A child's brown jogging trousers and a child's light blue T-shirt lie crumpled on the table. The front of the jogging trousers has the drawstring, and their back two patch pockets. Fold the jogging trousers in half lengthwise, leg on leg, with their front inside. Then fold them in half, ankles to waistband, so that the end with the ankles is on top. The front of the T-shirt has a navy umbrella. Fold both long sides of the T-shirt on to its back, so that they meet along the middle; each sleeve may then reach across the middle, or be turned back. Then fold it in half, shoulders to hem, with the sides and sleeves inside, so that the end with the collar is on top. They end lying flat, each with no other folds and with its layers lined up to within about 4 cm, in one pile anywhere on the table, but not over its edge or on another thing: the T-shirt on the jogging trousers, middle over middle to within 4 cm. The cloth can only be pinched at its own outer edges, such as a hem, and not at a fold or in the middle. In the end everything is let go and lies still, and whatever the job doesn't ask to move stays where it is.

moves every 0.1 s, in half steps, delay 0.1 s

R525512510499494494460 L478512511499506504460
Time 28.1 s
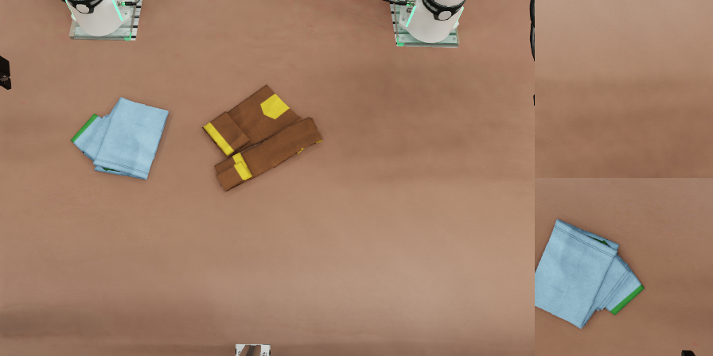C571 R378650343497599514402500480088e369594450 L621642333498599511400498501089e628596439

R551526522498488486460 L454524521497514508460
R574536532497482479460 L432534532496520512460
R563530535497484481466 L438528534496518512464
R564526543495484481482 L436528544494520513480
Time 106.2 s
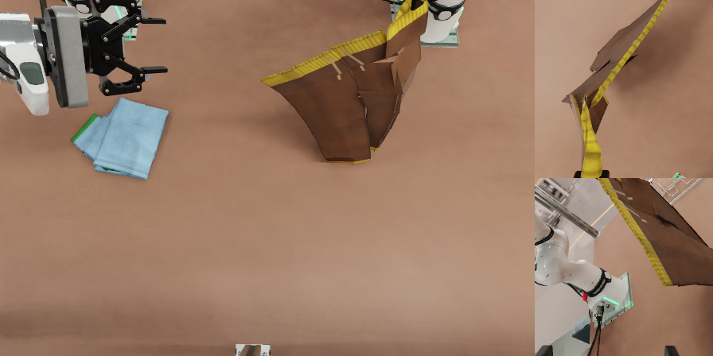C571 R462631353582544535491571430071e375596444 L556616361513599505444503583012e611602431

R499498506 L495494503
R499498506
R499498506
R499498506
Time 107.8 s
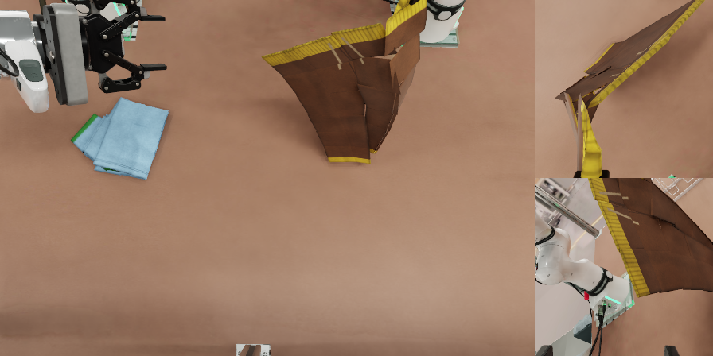C571 R462631355582544535491572431071e374596445 L555614362511599506444501583012e610602431

R503500496
R503500496
hold
hold
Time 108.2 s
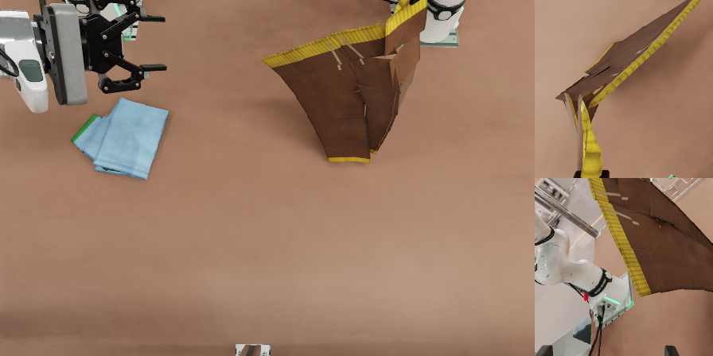C571 R462631354582544535491572431071e374596445 L555614362511599506444501583012e610602431

hold
hold
hold
hold
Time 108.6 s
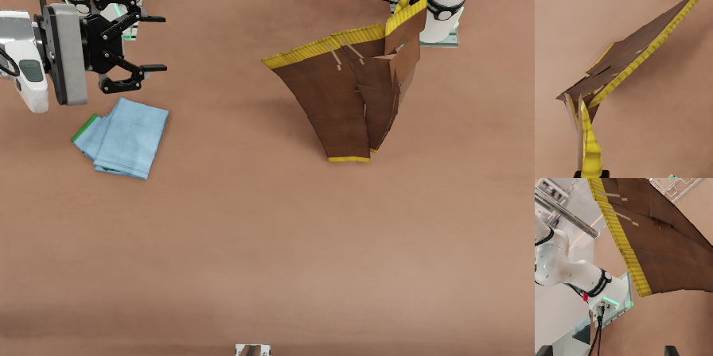C571 R462631354583544535491571431071e374596445 L555614362511599506444501583012e610602431

hold
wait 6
R523508506487498506480
R547516512472496512480
R568524521461492518481
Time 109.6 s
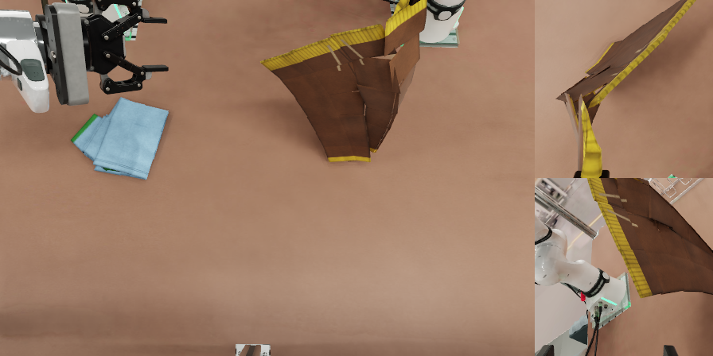C571 R463632354582546534491569428061e375596445 L555615362511599506444501583012e610603431

R578524531456490519500
R577526535454490521500
R572528534454490519500
R566532533456490521500
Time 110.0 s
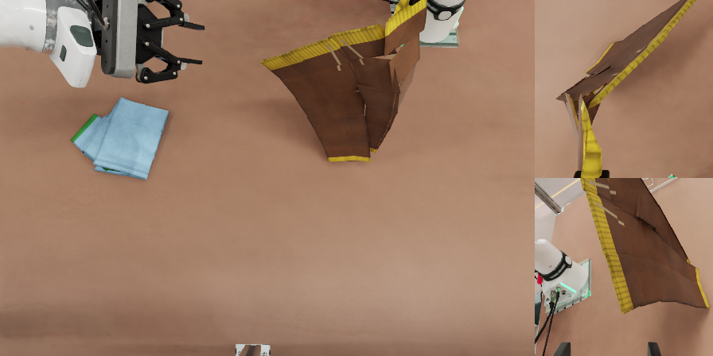C571 R476635357575561525488550414051e377595449 L555615362511599506444501583012e610603431

R562534532458488522500
R560534530458488522500
R559534526458486522500
R536526518471490516500
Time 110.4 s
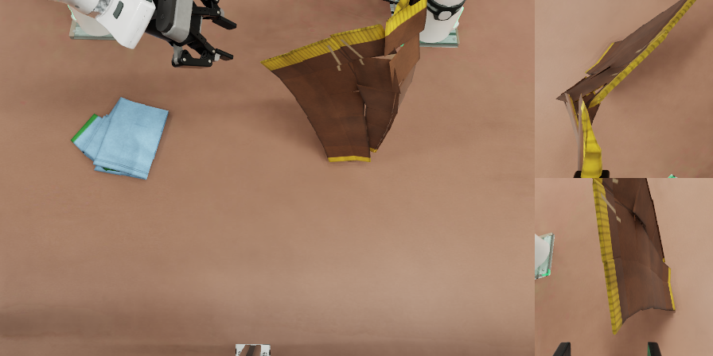C571 R488639361567573513489527404051e379594453 L555615362511599506444501583012e610603431

R530528515477492515500
R521528509482494513500
R519528507484496512500
R519530507491498509500
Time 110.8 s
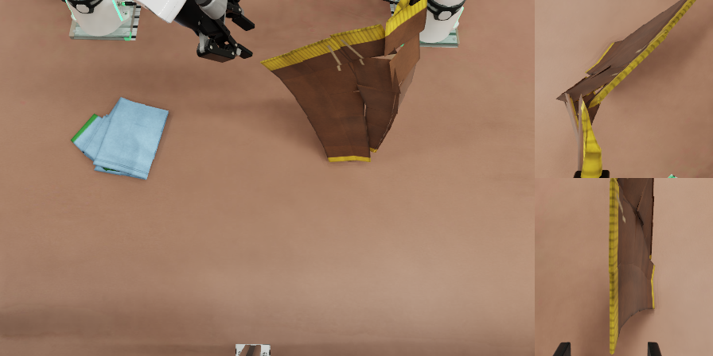C571 R495641363561579505493512401051e381594455 L555615362511599506444501583012e610603431

R517532505497500506500
R512534502
R509532497
R511532496
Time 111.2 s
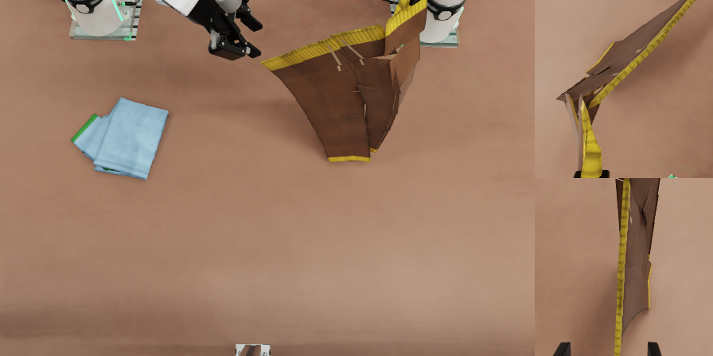C571 R498644365560580503495508400051e382594455 L555615362511599506444501583012e610603431

R513532494
R515532494
R513530494
R509524493
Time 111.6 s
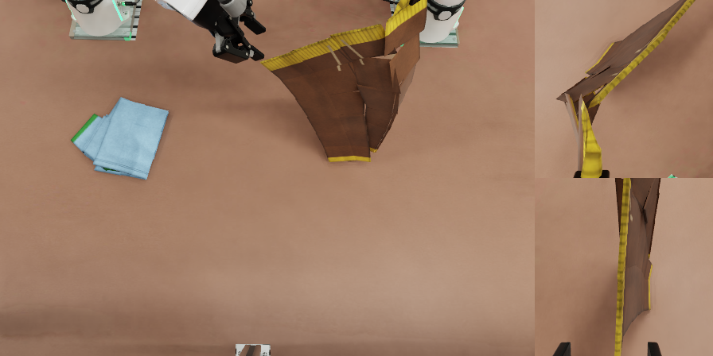C571 R499646365559580503495508400051e382594455 L555615362511599506444501583012e610603431

R505520493
R503516494
R501514494
R501514494
R501514494
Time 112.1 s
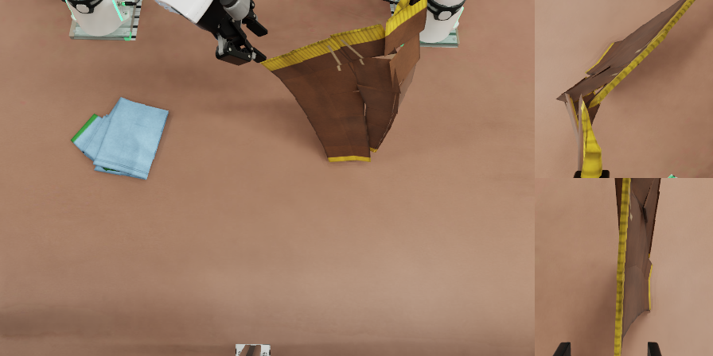C571 R500648365559581503495508400051e383594454 L555615362511599506444501583012e610603431

R503510494
R503504496
hold
R502494498
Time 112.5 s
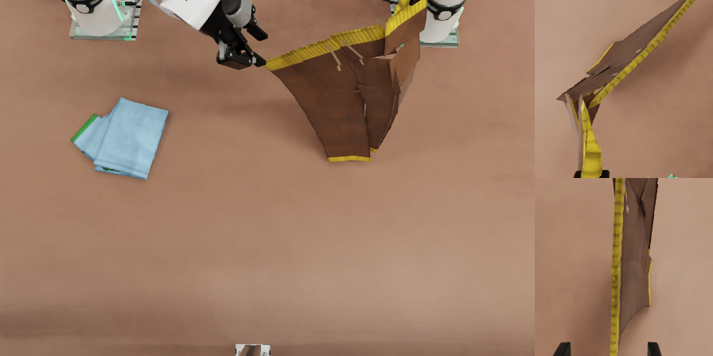C571 R500650364558581504494509401051e383594453 L555615362511599506444501583012e610603431

R502494498
R502494500
R502496500
hold
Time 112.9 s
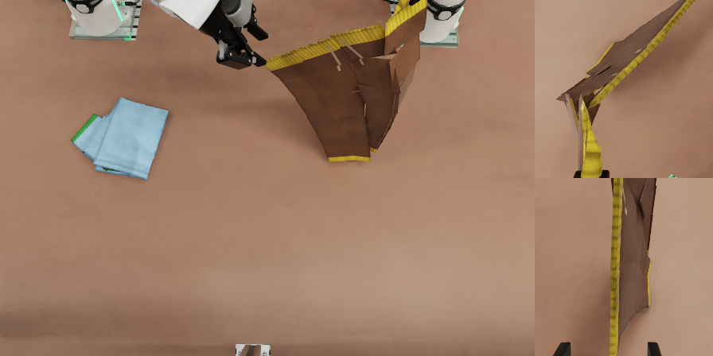C571 R500649364559581503493509401051e383594453 L555615362511599506444501583012e610603431

hold
hold
hold
R506514499500500500480
R514524500500500500480
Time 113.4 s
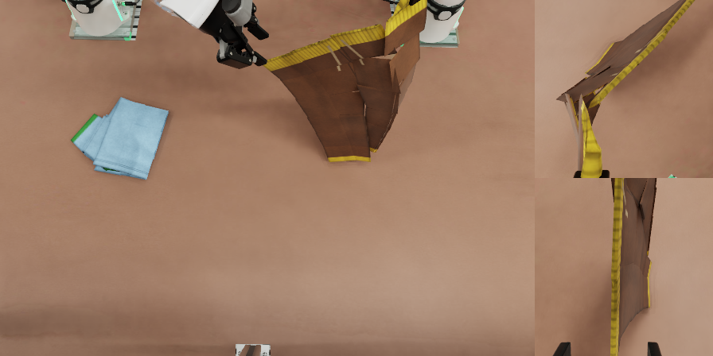C571 R500649364559581503493509401050e384595453 L555615362511599506444501583012e610603431

R518532499500500500482
R516526499
R514524498
R511518498
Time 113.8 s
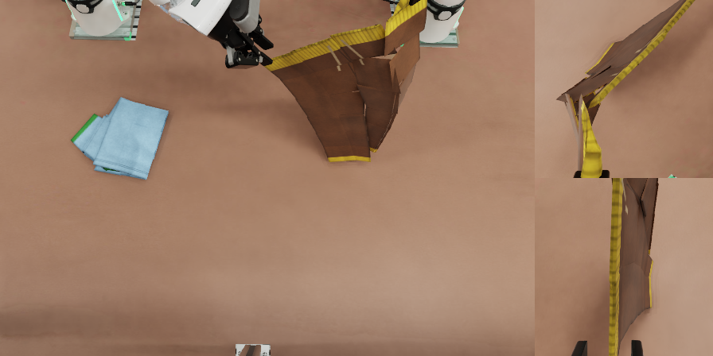C571 R502653364558581504493510401031e385595452 L555615362511599506444501583012e610603431

R510516500
R510516500
R510518500
R510520500
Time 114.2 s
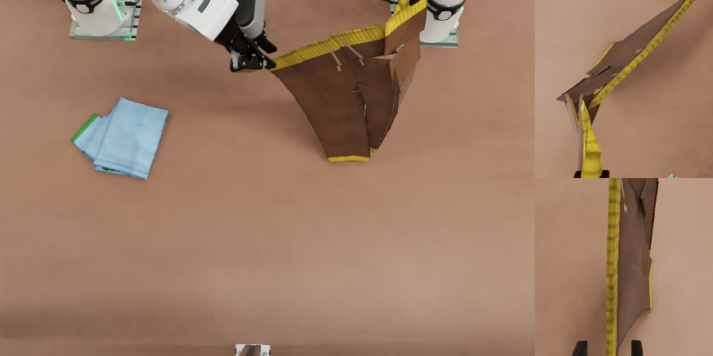C571 R504655364558581504493510401031e386596451 L555615362511599506444501583012e610603431

R506516499
R504510501
R500504500
hold
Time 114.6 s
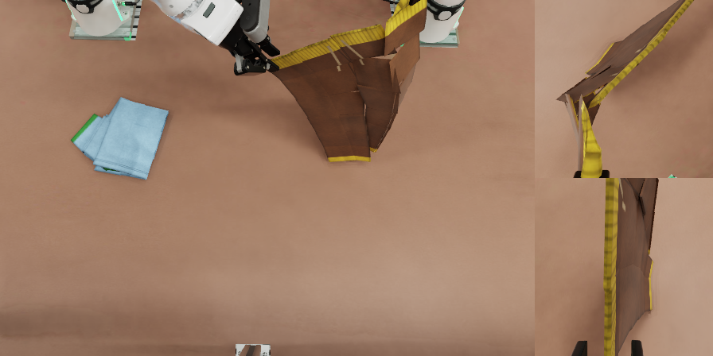C571 R505657364558581504493510401031e387596450 L555615362511599506444501583012e610603431

hold
hold
hold
R497502504
R497502504
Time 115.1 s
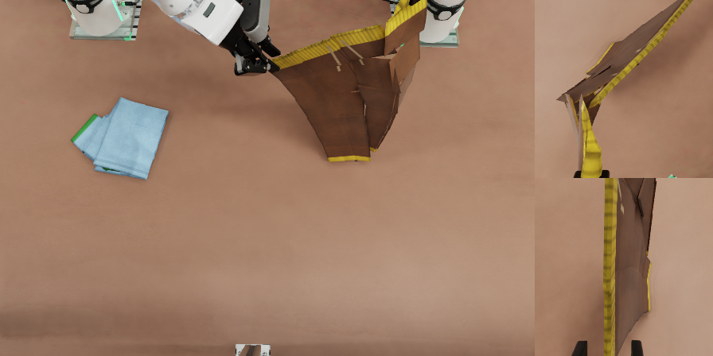C571 R506657363558581503493509401031e387596450 L555615362511599506444501583012e610603431

R495502505
R495502503
R495500503500498500470
R495498503500498500470
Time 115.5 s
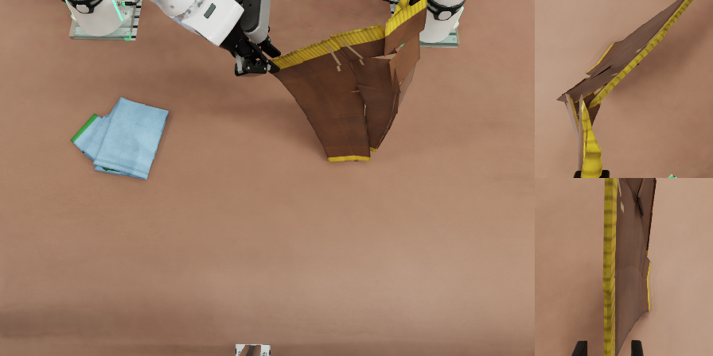C571 R506657363558581503493509401030e387596450 L555615362511599506444501583012e610603431

R495496503500498500472
R495496503500498498488
R495496503500498500488
R495496503500500498488
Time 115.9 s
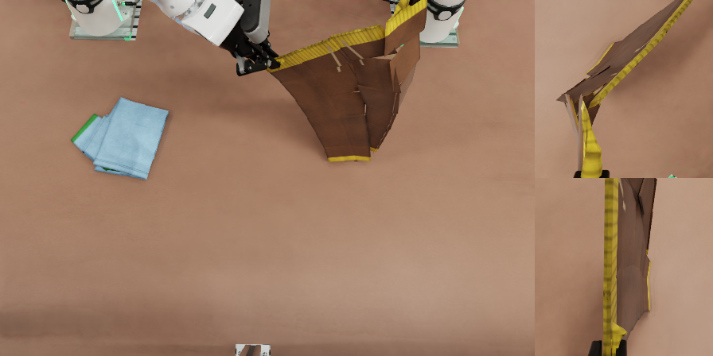C571 R506657363558581503493509401012e387596450 L555615362511599506444501583012e610603431

R497498504
R497498504
hold
hold
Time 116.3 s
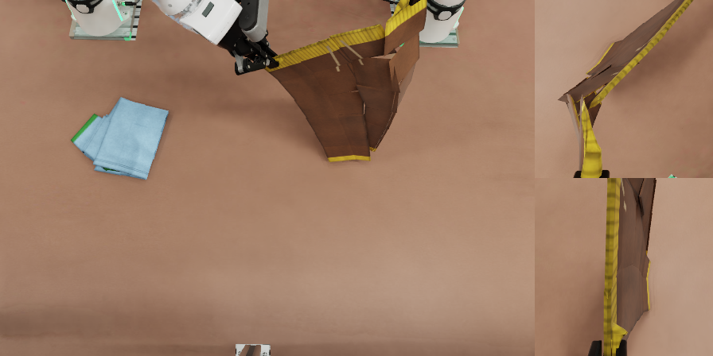C571 R505657364558581503493509401012e386596451 L555615362511599506444501583012e610603431

hold
hold
hold
hold
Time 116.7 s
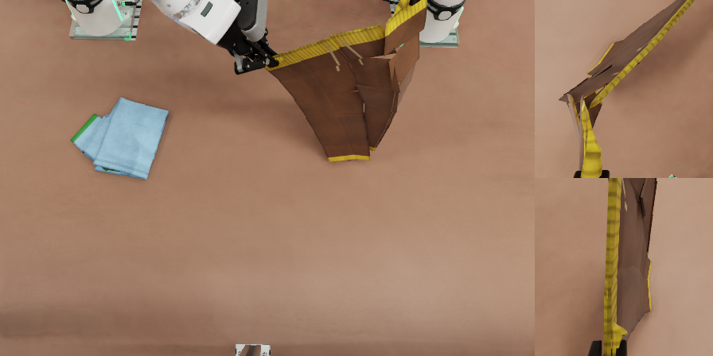C571 R505657364559581504493509401012e386596451 L555615362511599506444501583012e610603431

hold
hold
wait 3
R497498493498500502490 L499502496498502500490
R496496489495500503490 L495504491496504499490
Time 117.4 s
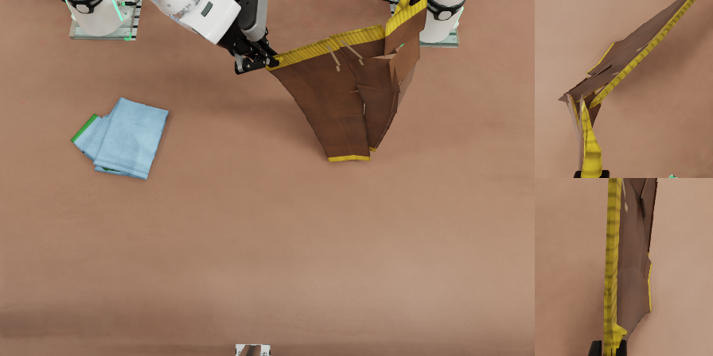C571 R505657364559581503493509401012e386596451 L555615362511599505444501583012e610603431

R486486473491502509490 L490508476490508498490
R478478460486502514490 L488512464484514497490
R465464440478504523490 L482516446479520495490
R460456425475508526490 L482518438473524494490
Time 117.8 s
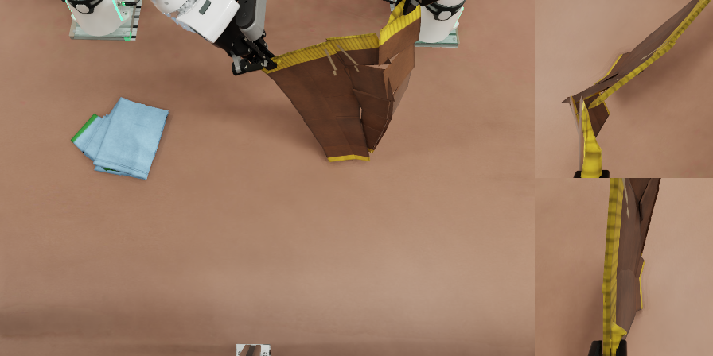C571 R503656361557582500493504400012e386596451 L552616357510599500447506584012e610602431

R466462438482508523490 L488514451477520492490
R464464433482508523490 L488512451477522492490
R462466425482508525490 L489512445475522492490
R460468419479510527490 L486512439473524492490
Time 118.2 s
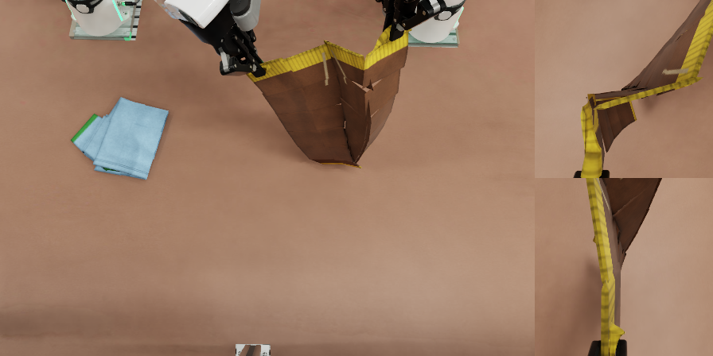C571 R498649353549586488492491401012e386596451 L548619348511598486455517588012e611601433

R460468410479510527490 L485514433473524492490
R461472405479512529490 L483514430473524492490
R463474401479512529490 L481512428473522492490
R464476397479512527490 L482510426473522492490
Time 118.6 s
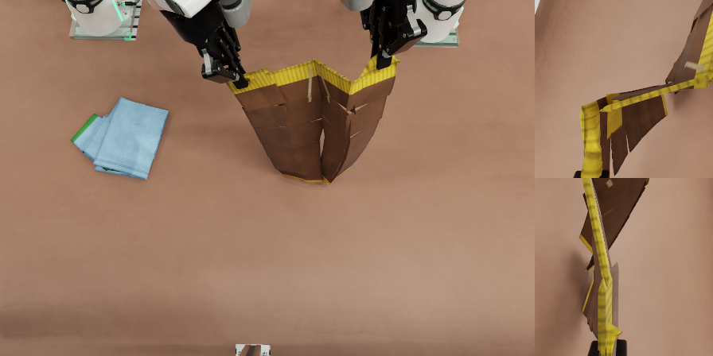C571 R490643343539589477491479403012e387597449 L543622337510595471466531589012e612600434

R464478397477512527490 L480508424473522492490
R462478397477512527490 L478508422473522494490
R460480396477512527490 L477506417475520494490
R460480398478512525490 L475508415477518494490
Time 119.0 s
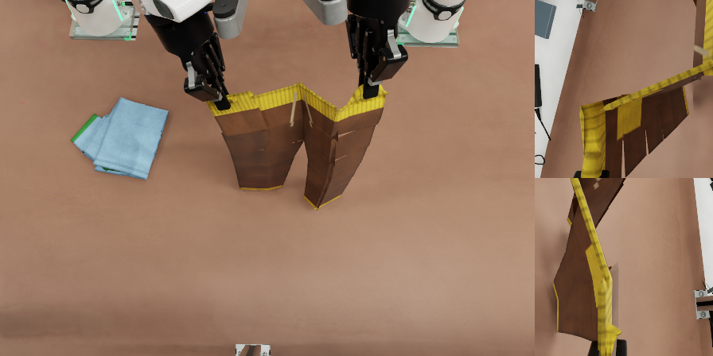C571 R484640330529589466492466406012e389599445 L538623325509589456476545586012e612601434

R460482398480512525490 L473508415479518495490
R460486398480512525490 L466508411480520497490
R458486396478512525490 L460508408480520497490
R463488403478512523490 L461508417482518497490
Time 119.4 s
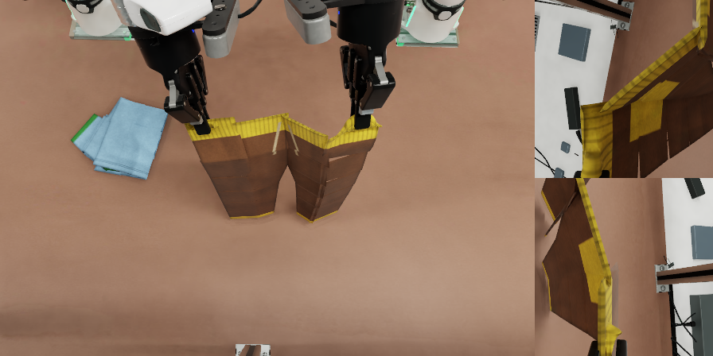C571 R476637317519588456492457410012e391601440 L534624313507583444485556581012e612602431

R463490403480510523490 L459506414482516497490
R461490401480510523490 L457500412482516497490
R471490416483508519490 L465496427488512500490
R472492421483506518490 L465496429490510500490
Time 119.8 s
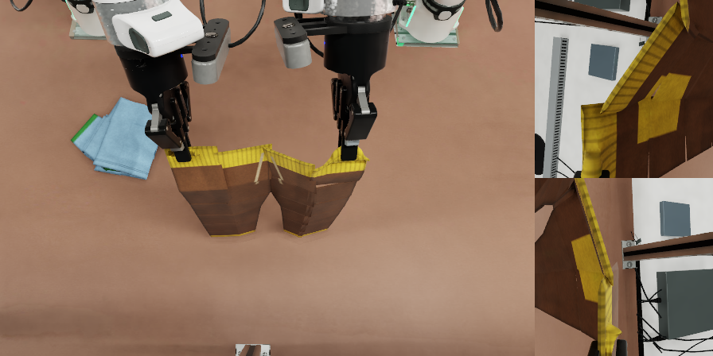C571 R470635305511585448493449414012e394605435 L529626302504576435494565576012e610605426

R473494427485506518490 L468496432490510500490
R476492433485506516490 L471494439492508501490
R478492436485506516490 L473496443494508501490
R479494440488504514490 L476496449494506501490
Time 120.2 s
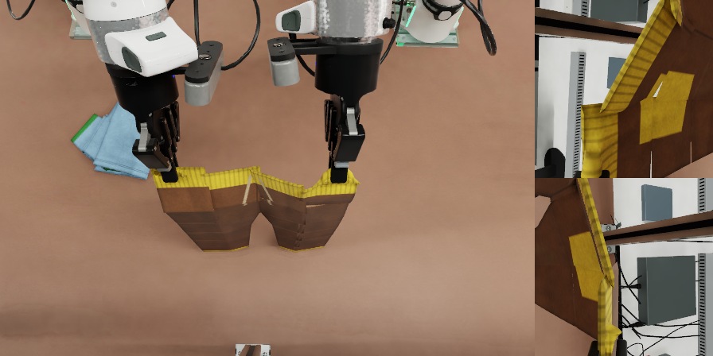C571 R466635298506583444494444417012e396608432 L526626294501572431498569572012e608609422

R483494445488504514490 L477496454494506501490
R486494451488504512490 L482496461496504499490
R487494455490504511490 L483496465496504499490
R490494460490504511490 L485496469
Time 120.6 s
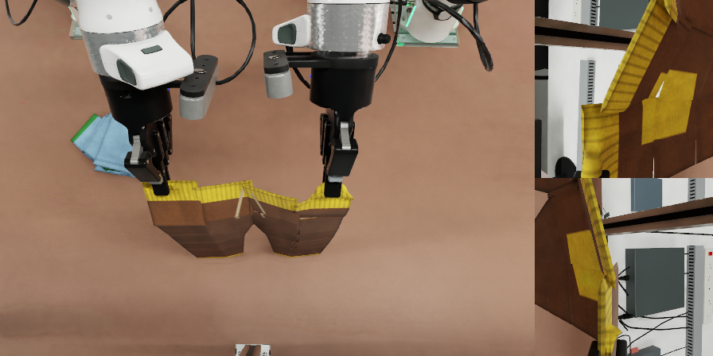C571 R464635293504581442496442419012e397610429 L524626289499570429500571570012e606613419

R488494460490504511490 L485496469496502499490
R490494462490504511490 L486498471
R490496464490504511490 L486498473496502499490
R492496464490504511490 L488500474
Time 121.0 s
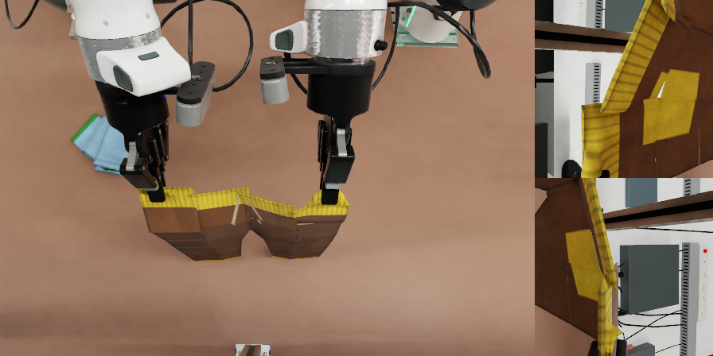C571 R462635291503580441496441420012e397611428 L523626287498569428501572569012e604615417

R493496468490504511490 L489500478
R496494473491504509490 L493498483
R498494475492504509490 L492498485
R498494477492504509490 L494498487
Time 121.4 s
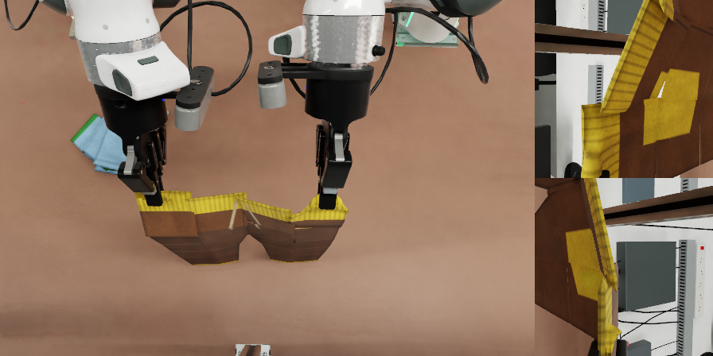C571 R462635290502580440497440420012e398612427 L522626285498569427501573569012e603616416

R498496477492504509490 L494498487
R499498482493504507490 L494498487
R502496488495504503490 L494498489
R503492496 L497496491
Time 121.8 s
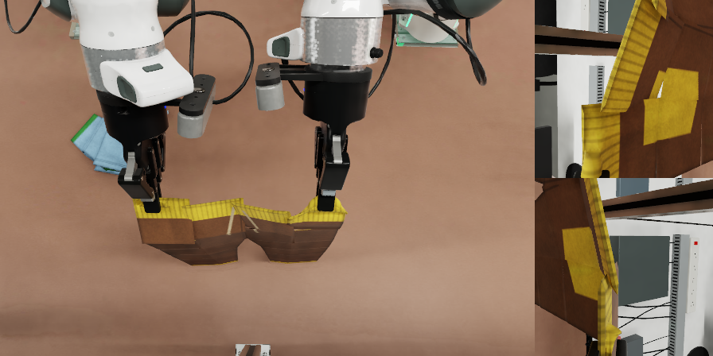C571 R461635287499578438499438422012e399613426 L521626285498568427502573568012e602617416

R502490502 L503494496
R497492506 L506494499
R495496505 L506494501
R495502505 L504496503
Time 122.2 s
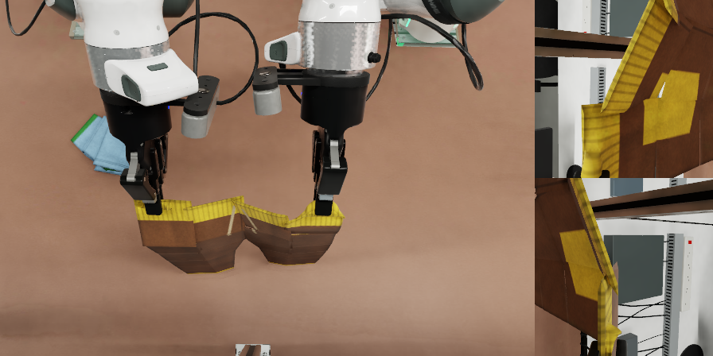C571 R462634286498577437498437423012e400615425 L521626283498568427501573568012e601618415

R495504503 L501500504
R497504504 L499502504
R497504504 L499502504
R497502504 L502502502
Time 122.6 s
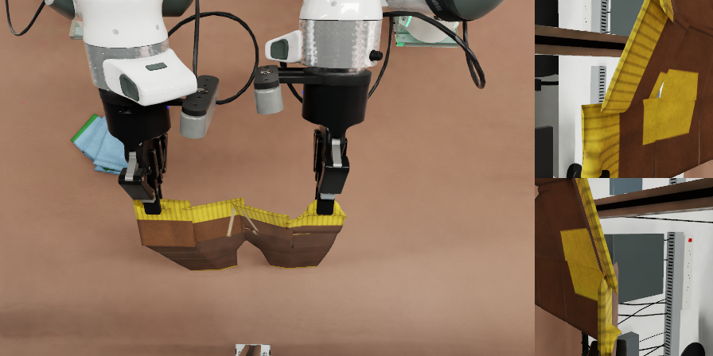C571 R462634286498578437497437423012e400615425 L521625283498568427501573568012e600618415

R497502504
R497502504
R497502504
hold
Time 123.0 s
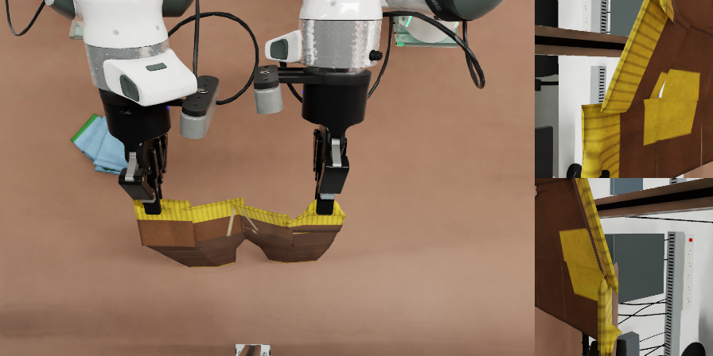C571 R462634286498578437497437422012e400615425 L521625283498568427501573568012e600618415

hold
hold
R500498502
hold
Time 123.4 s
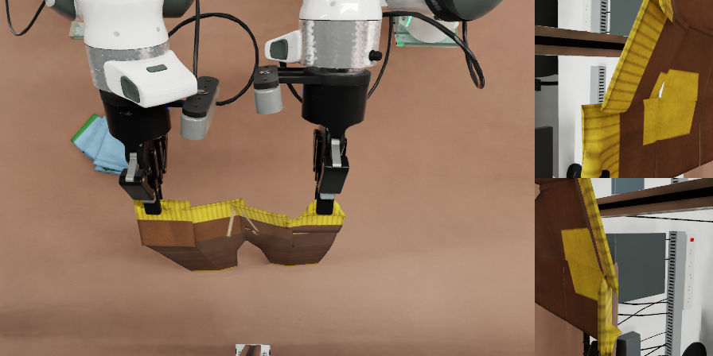C571 R461634286498578437497437422012e400615425 L521626284498568427501573568012e600618415

hold
hold
hold
hold
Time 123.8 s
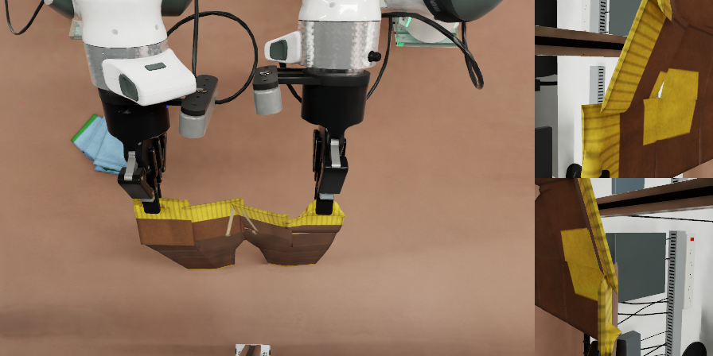C571 R461634287498578437497437422012e399614425 L521626284498568427501573568012e600618415

hold
hold
L499498504
hold
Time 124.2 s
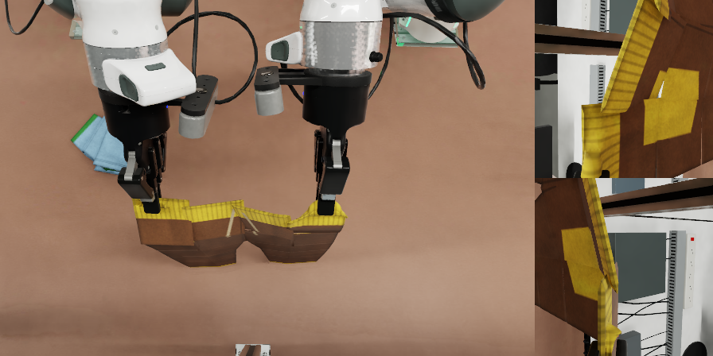C571 R461634287498578437497437422012e399614426 L521626283498568427502573568012e601618415

hold
hold
hold
hold
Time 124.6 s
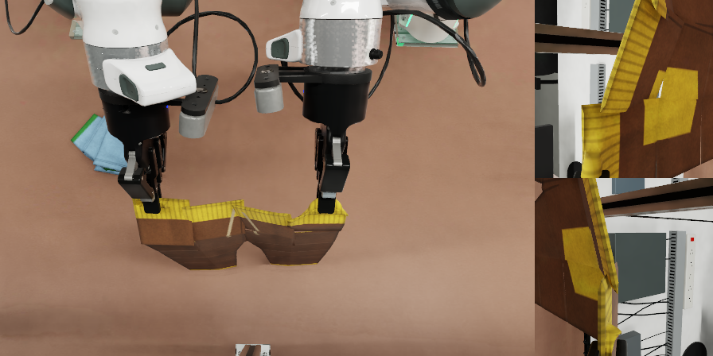C571 R461634287498578437497437422012e399614426 L522626284499568427502573568012e601618415

hold
hold
hold
hold
